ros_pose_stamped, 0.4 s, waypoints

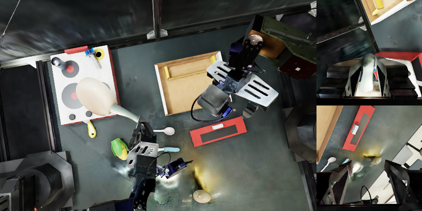R 127 -136 237, -54 -1 -84, -70 -54 46, 53. L 141 96 193, 82 -18 -54, -45 38 -81, 15. Camera 131 54 767, 7 -2 -100, -19 -98 0
right_pose: {position: {x: 0.1275, y: -0.1364, z: 0.2370}, orientation: {x: 0.843, y: -0.457, z: -0.247, w: 0.137}}
right_gripper: {position: 0.0533}
left_pose: {position: {x: 0.1409, y: 0.0960, z: 0.1926}, orientation: {x: -0.449, y: 0.755, z: -0.327, w: 0.350}}
left_gripper: {position: 0.0152}

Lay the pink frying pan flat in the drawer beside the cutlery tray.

right_pose: {position: {x: 0.1623, y: -0.0889, z: 0.2536}, orientation: {x: 0.691, y: -0.600, z: -0.358, w: 0.184}}
right_gripper: {position: 0.0540}
left_pose: {position: {x: 0.1324, y: 0.0515, z: 0.2188}, orientation: {x: -0.474, y: 0.593, z: -0.502, w: 0.415}}
left_gripper: {position: 0.0000}
